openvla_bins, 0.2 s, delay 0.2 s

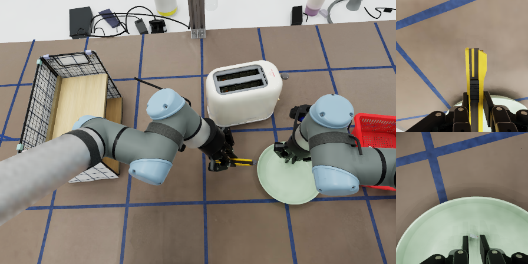R 286 84 797, 6 43 90, 98 16 -14, 17. L 98 82 746, 53 49 69, 30 -87 39, 20. Camera 799, -6 -43 -90

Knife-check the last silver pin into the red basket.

128 129 130 128 128 128 49 128 128 128 128 128 128 0
